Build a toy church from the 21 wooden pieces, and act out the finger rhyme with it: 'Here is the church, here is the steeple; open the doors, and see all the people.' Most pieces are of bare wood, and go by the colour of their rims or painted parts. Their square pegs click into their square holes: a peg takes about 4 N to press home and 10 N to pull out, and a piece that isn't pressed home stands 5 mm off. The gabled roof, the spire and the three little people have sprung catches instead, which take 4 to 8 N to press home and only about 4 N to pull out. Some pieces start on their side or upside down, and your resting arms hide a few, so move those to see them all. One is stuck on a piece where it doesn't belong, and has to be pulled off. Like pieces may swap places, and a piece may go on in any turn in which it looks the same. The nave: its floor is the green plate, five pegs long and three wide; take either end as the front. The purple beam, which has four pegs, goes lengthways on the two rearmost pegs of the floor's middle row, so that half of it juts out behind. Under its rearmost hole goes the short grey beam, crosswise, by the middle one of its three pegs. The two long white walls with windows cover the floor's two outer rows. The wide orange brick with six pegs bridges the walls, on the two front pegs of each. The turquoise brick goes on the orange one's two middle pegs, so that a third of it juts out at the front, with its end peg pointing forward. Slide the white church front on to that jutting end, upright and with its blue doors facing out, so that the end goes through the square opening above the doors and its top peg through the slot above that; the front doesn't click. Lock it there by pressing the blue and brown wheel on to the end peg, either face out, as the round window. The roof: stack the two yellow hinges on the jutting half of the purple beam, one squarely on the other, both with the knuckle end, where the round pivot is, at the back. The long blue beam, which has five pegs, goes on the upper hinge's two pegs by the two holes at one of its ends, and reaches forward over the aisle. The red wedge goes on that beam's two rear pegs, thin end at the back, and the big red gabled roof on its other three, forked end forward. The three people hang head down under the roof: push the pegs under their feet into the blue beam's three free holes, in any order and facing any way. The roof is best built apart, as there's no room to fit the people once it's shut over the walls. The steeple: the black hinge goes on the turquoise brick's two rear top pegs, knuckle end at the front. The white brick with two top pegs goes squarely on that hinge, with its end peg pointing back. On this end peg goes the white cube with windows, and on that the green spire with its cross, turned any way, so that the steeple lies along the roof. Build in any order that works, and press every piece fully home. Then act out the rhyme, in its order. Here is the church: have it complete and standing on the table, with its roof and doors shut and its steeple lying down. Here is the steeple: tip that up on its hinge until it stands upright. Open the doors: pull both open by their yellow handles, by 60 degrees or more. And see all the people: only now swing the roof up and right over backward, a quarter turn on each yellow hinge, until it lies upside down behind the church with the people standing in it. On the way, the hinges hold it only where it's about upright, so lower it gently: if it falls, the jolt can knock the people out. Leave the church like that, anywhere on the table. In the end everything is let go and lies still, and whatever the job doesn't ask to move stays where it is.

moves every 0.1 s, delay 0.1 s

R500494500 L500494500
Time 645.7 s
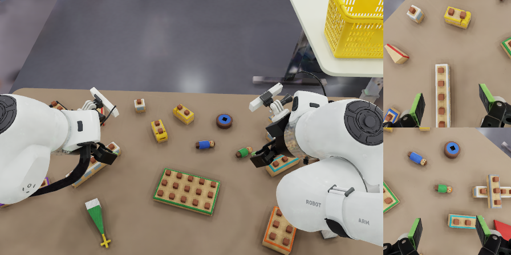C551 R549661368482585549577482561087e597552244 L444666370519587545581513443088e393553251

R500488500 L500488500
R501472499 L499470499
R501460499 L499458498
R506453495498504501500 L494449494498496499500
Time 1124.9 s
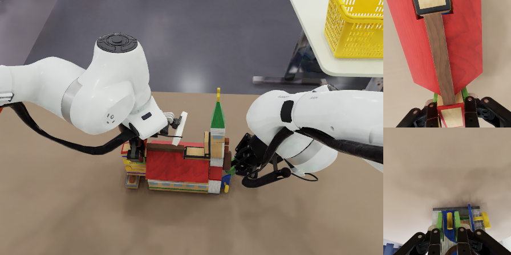C551 R529685366447585504492500400020e589557275 L470669365500600501495501400032e409557272

R501499499500500500491
R500499498500500500491
R501499499500499500493
hold
R501500502500497500500
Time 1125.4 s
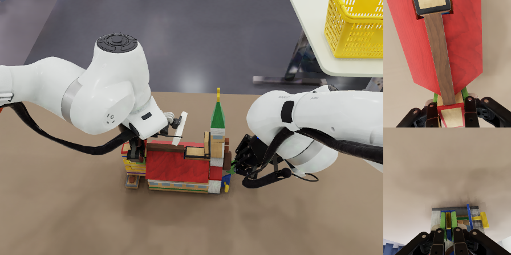C551 R529685365447585504492500400011e589557274 L470669365500600501495501400032e409557272

R502500503500495500500
R502500506500494500500
R503501507500493500500
R502500507500492500500
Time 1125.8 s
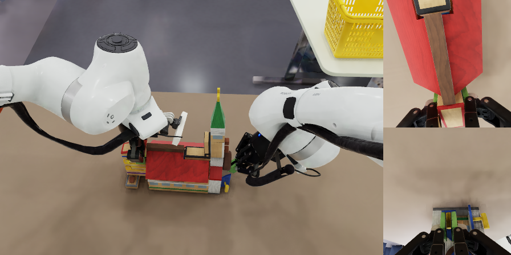C551 R530685366447585501499501400011e590558276 L470669365500600501495501400032e409557272

R501500507499492500500
R501500508499492500500
R500501508500492500500
R500501507500492500500
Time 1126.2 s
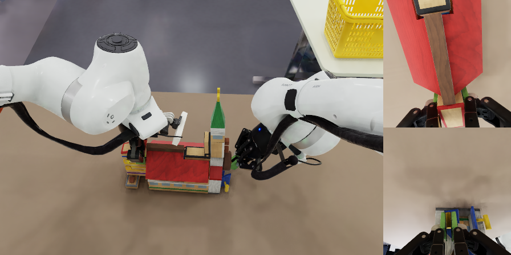C551 R530684369447584495509500400011e590559279 L470669365500600501495501400032e409557272

R499500506500492499500
R498500507500492499500
R498500508500493500500
R498501507499493500500
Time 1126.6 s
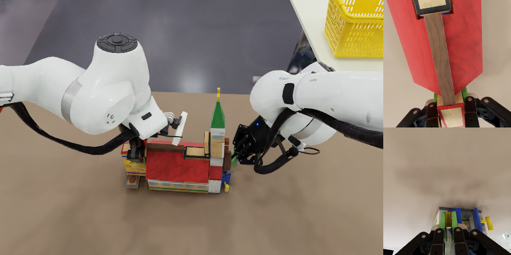C551 R530684371448585490520501402011e590561283 L470669365500600501495501400032e409557272

R498501506500492500500
R497500505500493500500
R497500504500495500500
R499500503500497499500
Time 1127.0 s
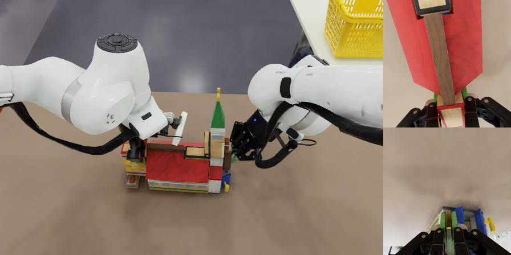C551 R528685373449584484531500405011e590563288 L470669365500600501495501400032e409557272

R499500502500498499500
hold
hold
hold
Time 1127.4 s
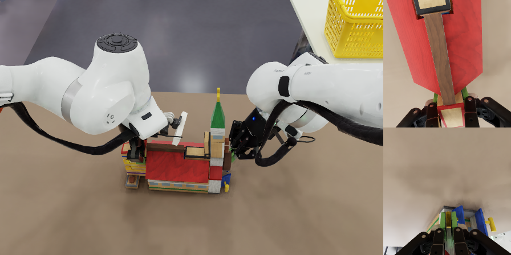C551 R528684374450585483533500406011e590564288 L470669365500600501495501400032e409557272

hold
R500500500500500500509 L500500500500500499490
R500499500500500500509 L499499500500500497490
R500499500500500500507 L499498500500500493490
L499496500500500490490
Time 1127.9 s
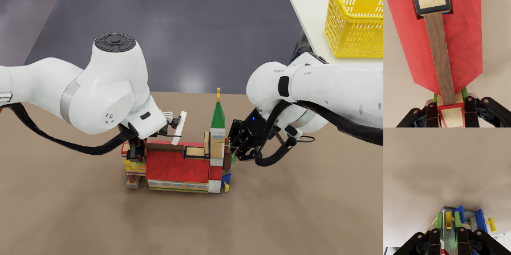C551 R528684374450585483533500406020e590564289 L470669365503600501495501400032e408557272

R504494501 L499495500500500487490
R508487502 L499494500500500485490
R510482503 L499493500500500483490
R510483503 L499492500500501482490
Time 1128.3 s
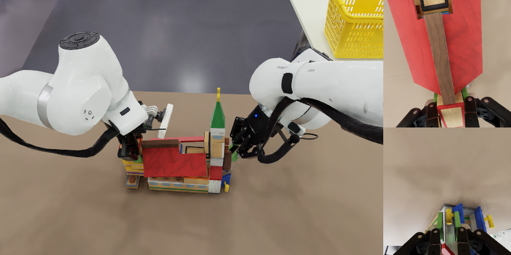C551 R529682375450585483533500406020e590563288 L469668365518598500496501400032e402555271

R505492501 L499492500500501483490
R502498500 L499492500500500483490
L499492500500500483490
L498491500500500482490
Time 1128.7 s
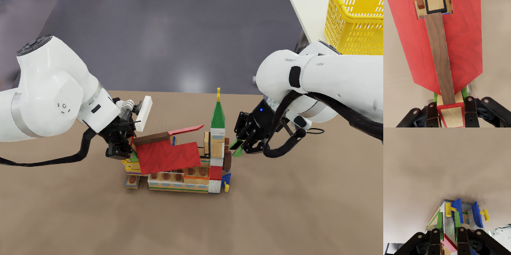C551 R532678375450585483533500406020e591562286 L468665365543590498495500400032e393555270

L498491501500501482490
L498491501500501482490
L498492501500501482490
L498492501500500482490
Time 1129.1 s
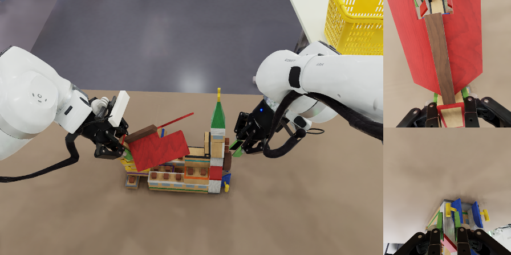C551 R532678375450585483533500406020e591562286 L466663365563578497495500400032e388555270

L497492501500500482490
L497492501500501482490
L496493502500501483490
L496495502500501483490
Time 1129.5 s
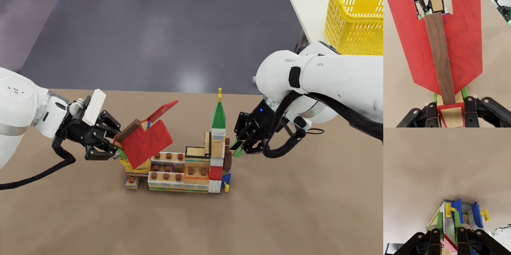C551 R532678375450585483533500406020e591562286 L464661365578562496495500400032e386555271

L499495503500500490490
L499495502501500489490
L499493502500500487490
L496496501500501485490
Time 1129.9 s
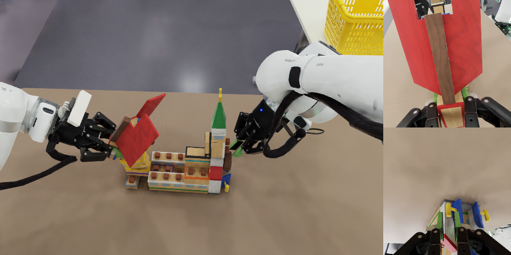C551 R532678375450585483533500406020e591562286 L462660365587548496495500400032e392556274

L497499503500501489490
L501495503501501492490e514506512
L500495502501500494490e500502507
L501495502
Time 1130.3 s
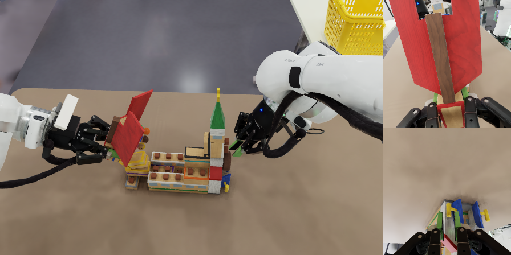C551 R532678375450585483533500406020e591562286 L460661365594533495494500400032e408559280

L501496502
L501496502
L501496502
L501496502
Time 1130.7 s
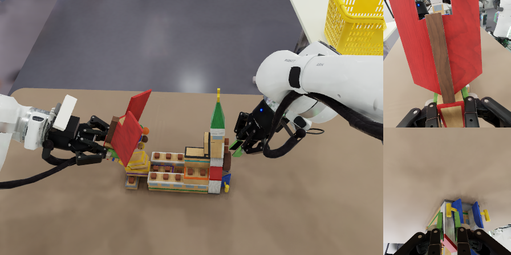C551 R532678375450585483533500406020e591562286 L460660365595532495495500400032e407559280

L501497502
L501498501
hold
hold
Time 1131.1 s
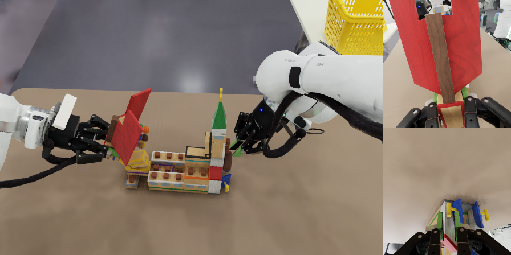C551 R532678375450585483533500406020e591562286 L460660365595531495494501400032e407559280

hold
L500499500500500499490
L499500500500500498490
L498501500499500496490
L497502500500500494490
L497500501500500491490
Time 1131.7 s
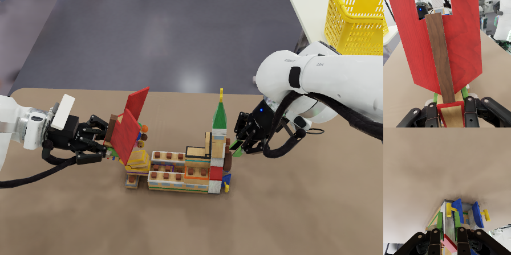C551 R532678375450585483533500406020e591562286 L460660365596527495495500400032e409560282

L496500500500500489490
L496501500500500489490
L496501500500500489490
L497499501500500490490
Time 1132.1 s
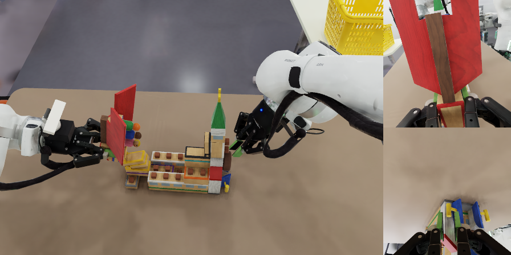C551 R532678375450585483533500406020e591562286 L458660365599515495495501400032e414564289

L498499501499501492490
L499500501500501495490
L499499500500500496490
hold
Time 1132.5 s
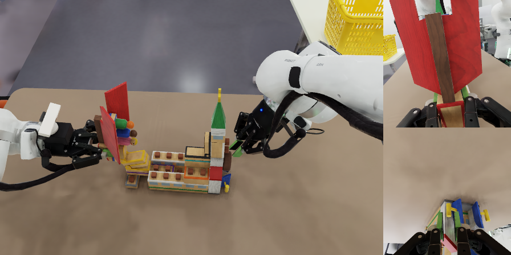C551 R532678375450585483533500406020e591562286 L457660366600504494494501400032e417569296

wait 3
L501500500
L501500500500500501490
L501500500500500502490
L501500500500500503490
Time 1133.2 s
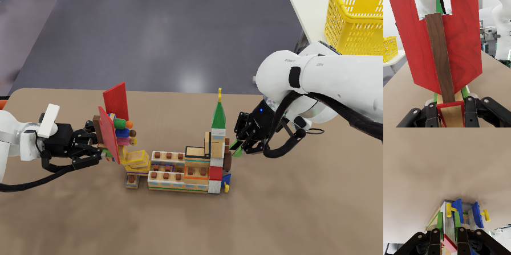C551 R532678375450585483533500406020e591562286 L457660366600503495495501400032e417570296

L501499499
L500500499500500502490
hold
hold
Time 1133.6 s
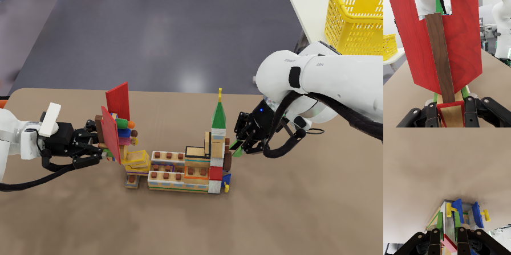C551 R532678375450585483533500406020e591562286 L458660365600505495495501400032e417569295

hold
hold
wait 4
L501500500500500500514
L501500500500500499514
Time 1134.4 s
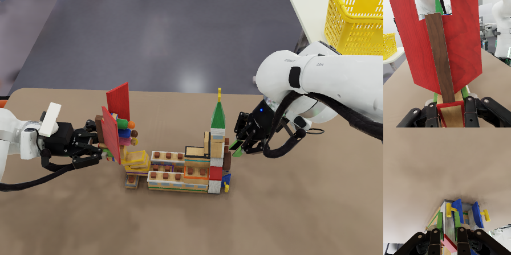C551 R532678375450585483533500406020e591562286 L458660365600506495495501400032e417568294

L501500500500500499514
L500502500500500500507
L496503500
L493503500
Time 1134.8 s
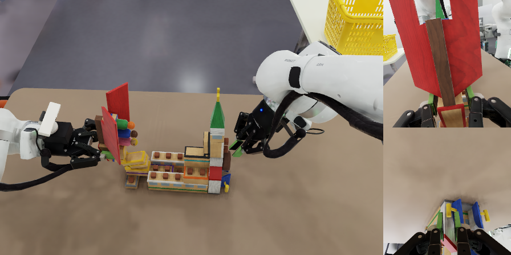C551 R532678375450585483533500406020e591562286 L457659365600505495495501400046e416568294

L484501500
L477499500
L472498500
L472497500499501501500
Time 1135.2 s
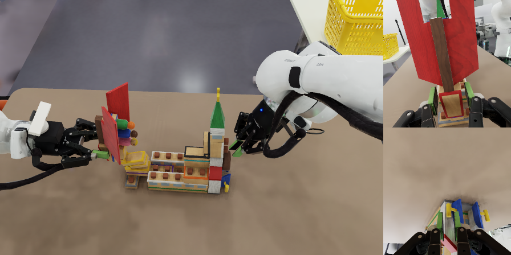C551 R532678375450585483533500406020e591562286 L450659366600505495495501400046e415569296

L479490500495500503500
L485482500492500505500
L494471499489499509500
L499467498486498512500e457466447
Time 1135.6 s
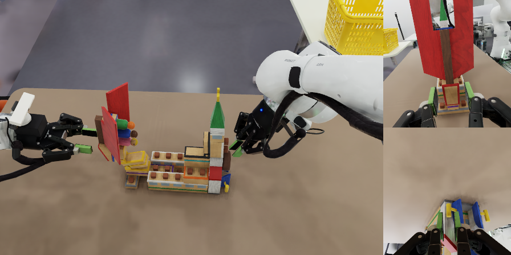C551 R532678375450585483533500406020e591562286 L442654367599510495496492400046e409566292

L502462498485497512500e432467437
L500463498485497512500
L498464499486496512500
L501465499486496512500
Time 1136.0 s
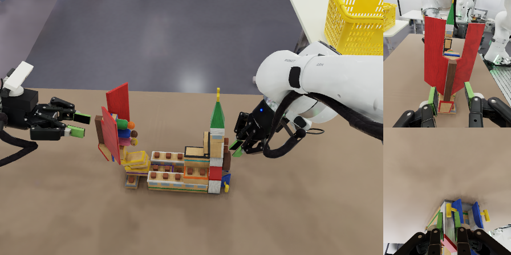C551 R532678375450585483533500406020e591562286 L441639367596526495503471404046e384556271

L503466498486495512500
L502467499485495513500
L500464500486493513500
L499464499486493513500
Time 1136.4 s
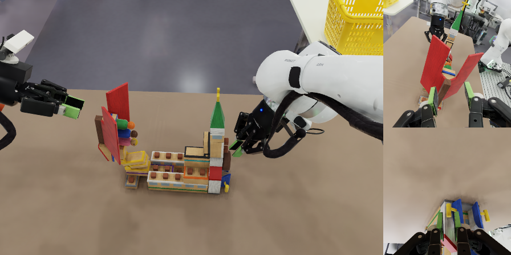C551 R532678375450585483533500406020e591562286 L442624367591542496517454413046e369557257

L500466498487492512500
L501469499487493512500
L504478499487492512500
L506486499487491513500
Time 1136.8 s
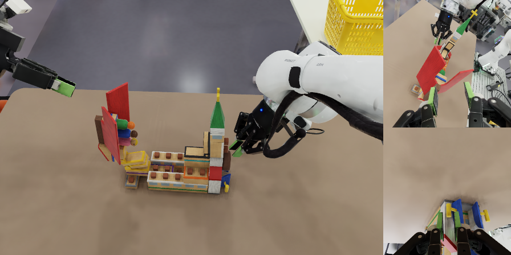C551 R532678375450585483533500406020e591562286 L442610367583556497536443426046e369556251

L510497499488490513500
L511500500488490512500
L512502500489490512500
L511502501489489512500
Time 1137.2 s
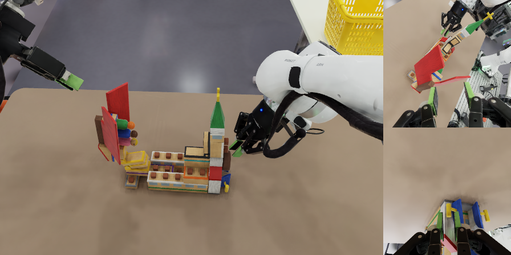C551 R532678375450585483533500406020e591562286 L446608366572569497555440443046e373555251

L511501501491489512500
L508501501493491510500
L506501500494492508500
L506501500494493507500
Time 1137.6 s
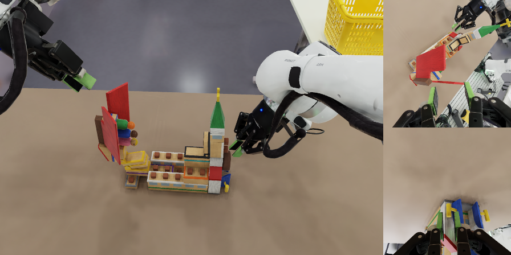C551 R532678375450585483533500406020e591562286 L450608366561579498572443459046e378554252

L507502500494493507500
L507501501494492508500
L505501500496494506500
L502500499499498503500
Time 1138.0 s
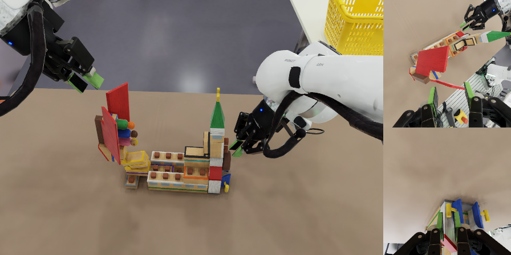C551 R532678375450585483533500406020e591562286 L453609366553585498581448472046e381554253

hold
L499501500
L500501499
L505501499496495505500
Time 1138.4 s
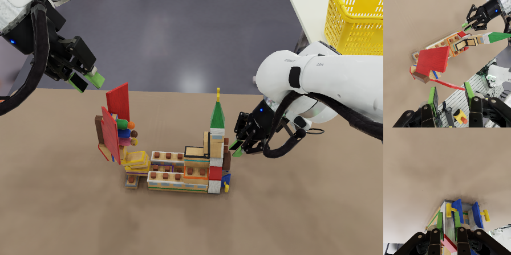C551 R532678375450585483533500406020e591562286 L453608366552585498582449473046e382554253

L509502499493489510500
L513500501493486513500
L512500502494486512500
L509500500494486511500
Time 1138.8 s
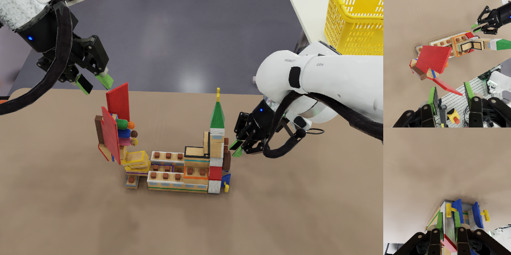C551 R532678375450585483533500406020e591562286 L456609366543590498590457487046e385553255

L510500500495485512500
L511500501495485512500
L511500501496485512500
L510499501496485512500
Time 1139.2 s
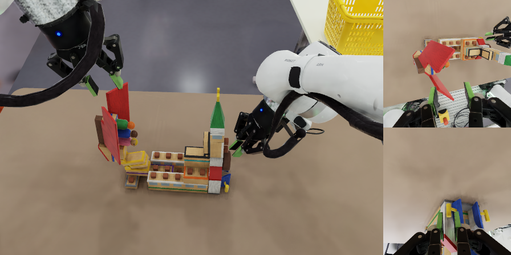C551 R532678375450585483533500406020e591562286 L461609366525597499596475513046e390553258

L511499501497485512500
L512499501498485512500
L511500501499484512500
L511499500499484512500
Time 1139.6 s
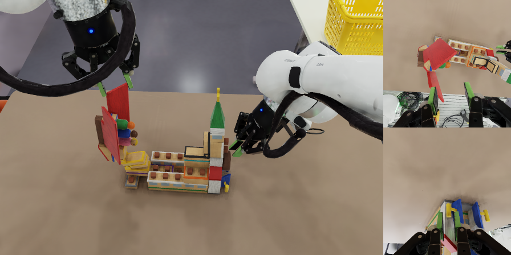C551 R532678375450585483533500406020e591562286 L465609366509600500593492535046e397554263

L511499500500484512500
L512499501500485512500
L513500501501485512500
L510501501502484511500
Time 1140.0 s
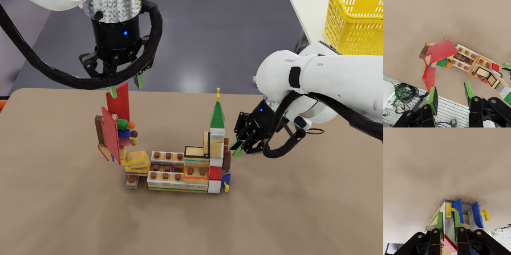C551 R532678375450585483533500406020e591562286 L469610365494600501585505553046e403555268

L508503501503484511500
L504506500503485511500
L502508500503485512500
L501511501504485512500
